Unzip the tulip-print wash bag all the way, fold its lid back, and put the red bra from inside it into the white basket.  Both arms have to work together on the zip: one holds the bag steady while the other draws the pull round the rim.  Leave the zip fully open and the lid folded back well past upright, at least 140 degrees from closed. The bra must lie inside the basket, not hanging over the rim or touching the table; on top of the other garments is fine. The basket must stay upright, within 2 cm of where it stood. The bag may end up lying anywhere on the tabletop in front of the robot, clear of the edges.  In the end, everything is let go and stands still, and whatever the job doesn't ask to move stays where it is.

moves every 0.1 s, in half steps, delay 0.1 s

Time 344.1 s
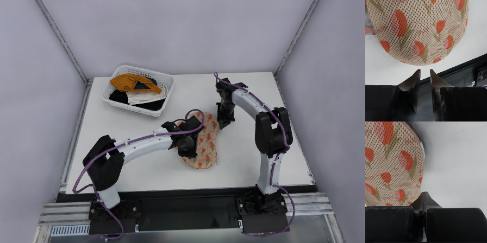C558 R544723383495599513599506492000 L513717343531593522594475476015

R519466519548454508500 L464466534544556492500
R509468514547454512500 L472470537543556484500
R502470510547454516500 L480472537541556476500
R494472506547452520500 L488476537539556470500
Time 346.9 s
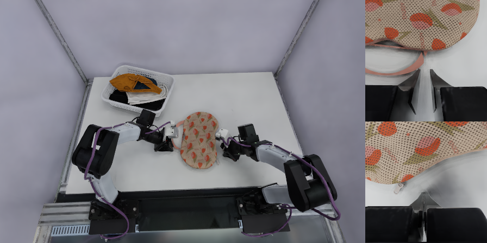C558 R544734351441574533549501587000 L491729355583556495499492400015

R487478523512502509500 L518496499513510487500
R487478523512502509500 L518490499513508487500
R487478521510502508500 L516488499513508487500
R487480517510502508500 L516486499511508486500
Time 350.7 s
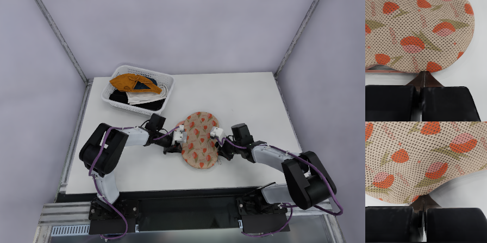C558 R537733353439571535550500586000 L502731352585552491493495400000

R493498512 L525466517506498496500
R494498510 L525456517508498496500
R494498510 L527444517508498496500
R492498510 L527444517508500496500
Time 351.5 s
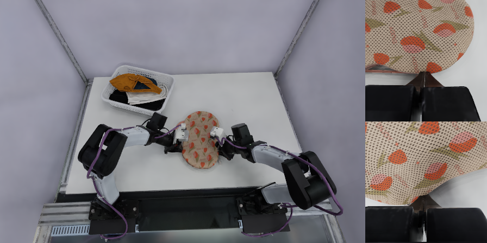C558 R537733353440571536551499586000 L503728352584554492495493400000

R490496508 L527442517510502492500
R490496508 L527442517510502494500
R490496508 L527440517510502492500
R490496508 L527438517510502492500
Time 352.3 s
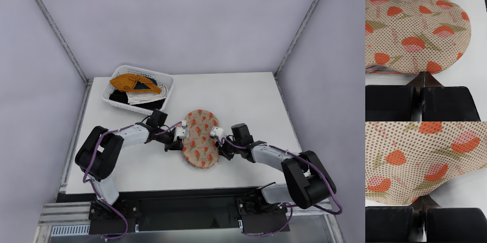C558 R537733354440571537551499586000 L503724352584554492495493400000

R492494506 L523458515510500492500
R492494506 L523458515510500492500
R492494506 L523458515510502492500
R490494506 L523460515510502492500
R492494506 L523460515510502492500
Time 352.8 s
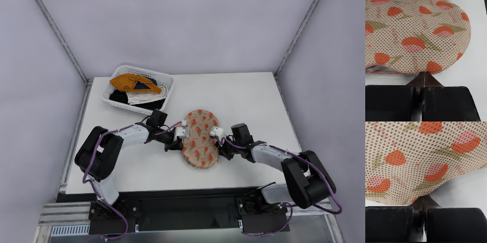C558 R537734354440571537551499586000 L503723352584554492495493400000

R492494506 L523460515510502492500
R492494506 L523460515510502492500
R492494506 L523460515510502492500
R490494506 L523462515510502492500
R490494506 L521466513510502494500
R490494506 L521468513510502494500
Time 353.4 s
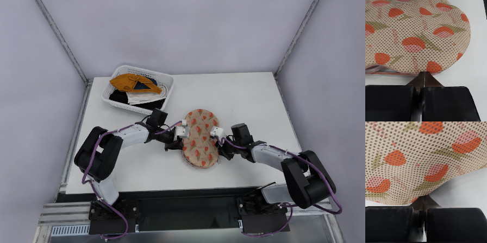C558 R538734354440571537552499586000 L504722353584553492495493400000

R490494506 L521468513510502494500
R490494506 L521470513510502494500
R490494506 L519470513510500494500
R490494506 L519470513510500494500
R490494506 L525460513510500494500
R490494506 L529448513508502494500
R490494506 L537442512508502494500
R490494506 L542438510508502494500
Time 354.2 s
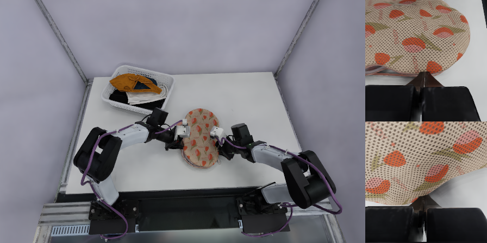C558 R538734354441571537552499586000 L505719353585553492494494400000

R490494504 L542442506508500496500
R496496504 L530450509504496498500
R523488515502500504500 L527454513502492500500
R549478526 L527456515502490502500
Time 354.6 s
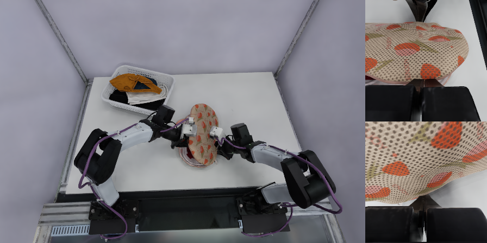C558 R536733354439570537551499586000 L512713351586550490489497401000

R565472533504500504500 L525460515502490504500
R574466536504498502500 L527460513502490506500
R571464525500492502500 L529460513502488506500
R561468515498492502500 L523466515500488506500
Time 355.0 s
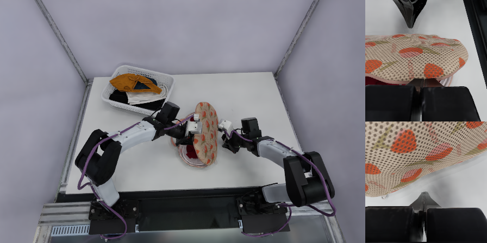C558 R546726363437565542554498584000 L519707351587549489489498401000

R551462518496490502500 L523470515500488508500
R541464516492490504500 L525472517500488508500
R533468514490492504500 L525478519500488508500
R529462519492494504500 L529484517498488508500
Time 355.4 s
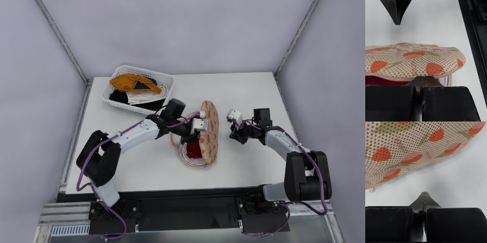C558 R553717371435562544553495585000 L524700350587548490488500401000

R523458519490494504500 L529494515496486510500
R521458521490494504500 L529502517495486512500
R523452527490496504500 L531504517495486512500
R523456523490498506500 L533506520498486510500
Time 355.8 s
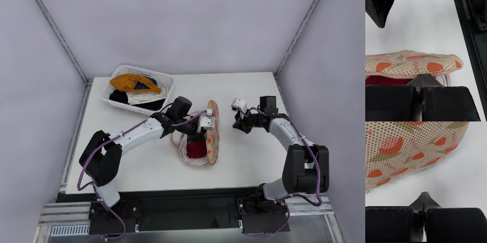C558 R555708380433560544551494586000 L530697349587548489488499401000

R521460519488498505500 L531506521498486510500
R518478503488498503500 L519510523498486510500
R513498487486498501500 L525510523500486510500
R509512474486498501500 L527510523500486510500
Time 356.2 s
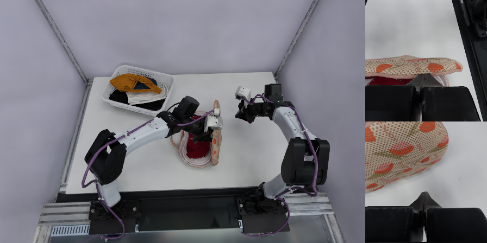C558 R557701385431558544551494586000 L535696348587548489488499401000

R509516474486500501500 L533510522500486508500
R511514480488500501500 L523512521500488508500
R511514482490500500500 L517514523500486508500
R511514482490500500500 L515512527500486508500
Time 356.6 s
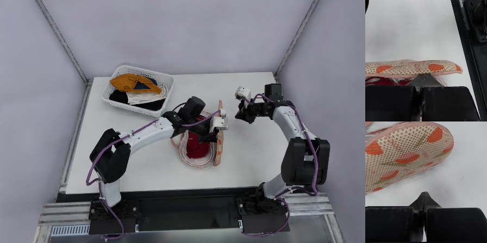C558 R556701384431558543550496586000 L540696347586549488488498401000

R511512484490500500500 L519512527500486508500
R511512484490500500500 L519512529500486506500
R511512484490500500500 L517514527500488508500
R511510484492500500500 L517514523502488508500
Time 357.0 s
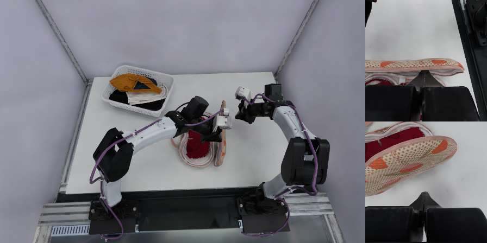C558 R556701384431559542550497586000 L543696348586549489489498401000

R511510484492500500500 L515512525502488506500
R511508486492500500500 L507512524502488506500
R509508488494500500500 L501514526502488506500
R507506488494500500500 L501512528502486506500
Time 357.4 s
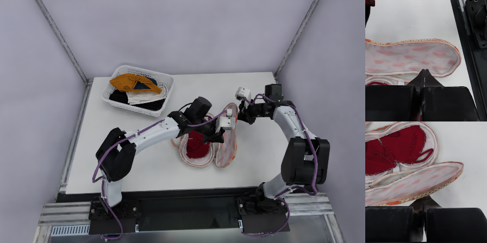C558 R557702383431559542550498586000 L545696347586549489488498401000

R506506490 L501512528502486506500
R506506490 L501512530502488506500
R506506490 L501512528502488506500
R506506490 L501512528502488506500
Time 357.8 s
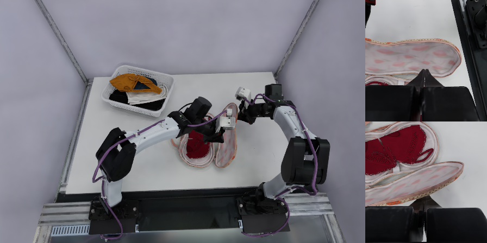C558 R557702383431559542550498586000 L545696348586549489489498401000

R506506490 L499512528502488506500
R506506490 L499512528502488506500
R504504494 L499512528502488506500
R500502496 L499512526502488506500
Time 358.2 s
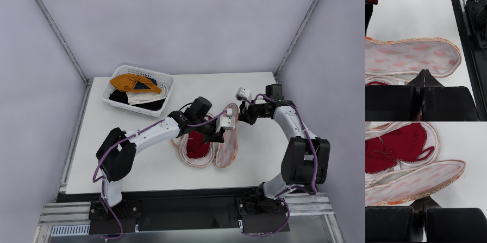C558 R558702383431560541551499586000 L545696348586549489489498401000

L499512526502488506500
L499510522502490506500
L499508520502492504500
L499508518502492504500
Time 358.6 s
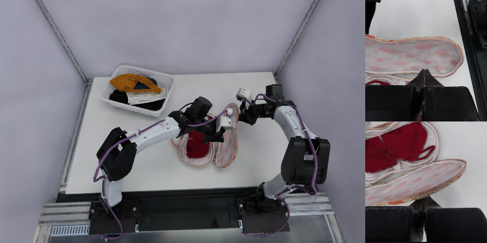C558 R558702382431560541551500586000 L545696349586550491490498400000

L499508518500492504500
L499508516500492504500
L497508516500492504500
L499508516502492504500
L497508516502492504500
L499508516502494504500
L497508518500494504500
L497508516500494504500
L497508514500494504500
L499508512500494504500
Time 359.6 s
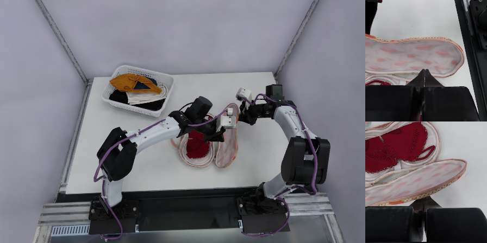C558 R558702382431560540550500586000 L545696349586550491491498400000

L499508512500494504500
R520514499 L487516517494482510540
R538526496 L477524521485470517540
R556540495 L467532524479460523540
R562548491 L461536522473456527510
R557556485 L455538522473452529506
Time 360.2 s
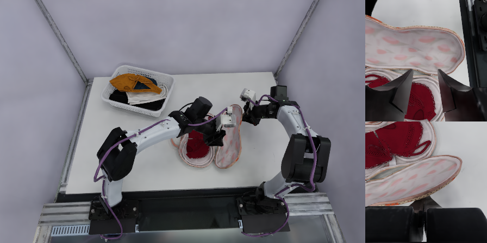C558 R565705383432560542552499585000 L544699350583555496502490400047

R551560480 L453538522471452529500
R549564478 L451536524473450529500
R547566476 L449534526473450529500
R545566476 L447532530473448531500
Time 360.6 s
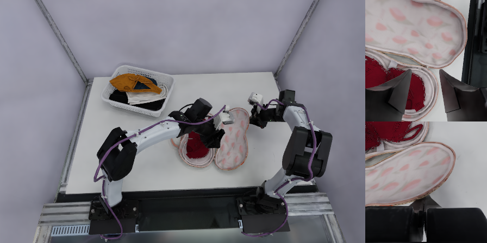C558 R575713383432560543552498585000 L540703351576565503522478405047

R545566476 L446532532473448531500
R545564476 L446530536473446529500
R545562474 L446534536473446529500
R557538475 L446540534473448531500
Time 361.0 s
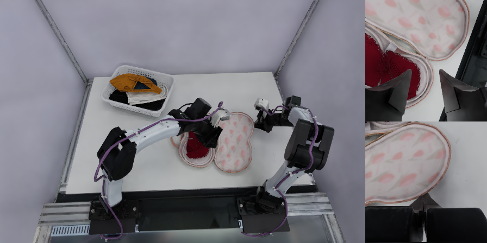C558 R583722382432560542552499585000 L535706353567574508543470415047

R569510475 L446540532473450531500
R557492483 L457532528479460525500
R547460484500496502540 L453530526479460525500
R529444477498494504540 L451530526479458527500
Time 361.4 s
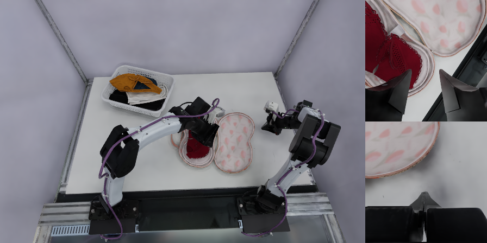C558 R595722382434561544552496585007 L531710355557581509559466427047

R513454477494496506540 L459526524485464523500
R511444476494498508522 L457528526483464523500
R503440472490498510518 L455530524483462525500
R501438476492498508510 L457526524483466523500
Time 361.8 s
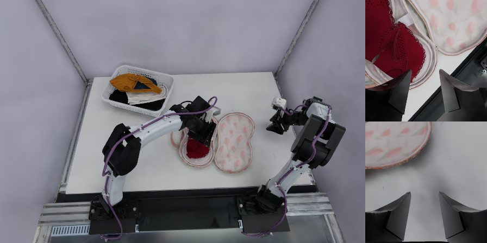C558 R599713382433560543551495586059 L528712357550586509571465439047

R497458478492500508500 L451528526481462525500
R489484473490500508500 L447532524479458527500
R487496475490500508500 L443534523475454531500
R491496482494500506500 L441538523472452533500
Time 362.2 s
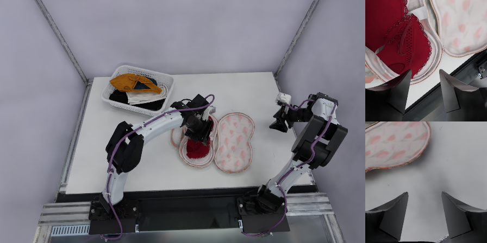C558 R600708381432560542551497586059 L524715359541591507582466454047

R493496486496500504500 L449530518481462527500
R495496488 L449528514481464527500
R495498488 L449524512483468525500
R495498488 L453522514483468525500
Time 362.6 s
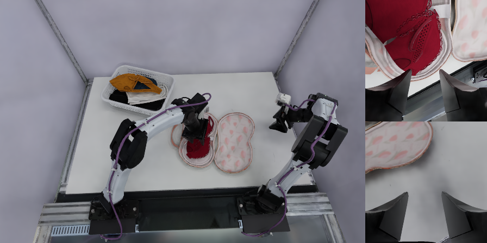C558 R599708381432560542550497586059 L521719361533594503590470468047

R495498488 L457522516487474521500
R495498488496500504500 L457522512487476521500
R495498488 L457520512489476522500
R495496488 L457520514487476521500
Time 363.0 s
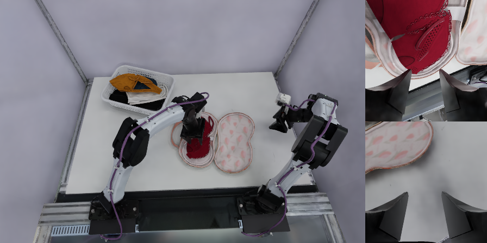C558 R599708380432560541550497587059 L518721362527596499594473480047

R496498490 L455522514487474523500
R496498490 L457520514489478522500
R496498492 L461516510491482518500
R496498492 L466512506495488516500
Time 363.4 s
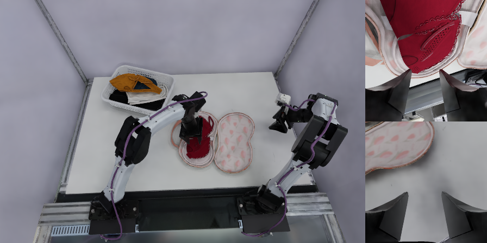C558 R599708380431560541550498587059 L516722363523597496596476488047

R498498492 L470510509497490514500
R496498492 L472508509499492512500
R496498492 L473508511499492512500
R498498492 L471510511499492512500
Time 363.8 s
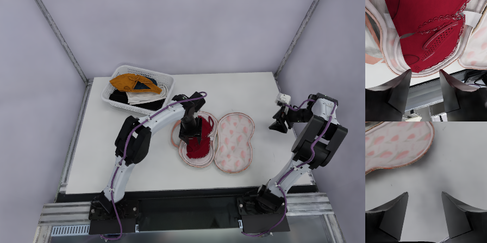C558 R599708380431560541550498587059 L516722363523597495597477490047

R498498492 L471510511499494512500
R496498492 L471508511499494512500
R496498492 L471508511499494512500
R496498492 L471508511499494512500
R496498492 L471510511499494512500
R496498492 L473508511499494512500
R498498492 L476508509500494510500
R498498494 L480508507500494510500
R498498496 L482508505500496508500
